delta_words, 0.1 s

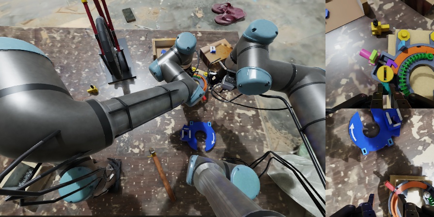R 270 562 318, 0 100 1, -92 0 40, 43. L 118 655 446, 9 97 20, 92 -1 -39, 14. Camera 780, 2 93 36, 100 -2 0

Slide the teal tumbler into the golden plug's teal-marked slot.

R right 0 open 1 L right 0 close 11
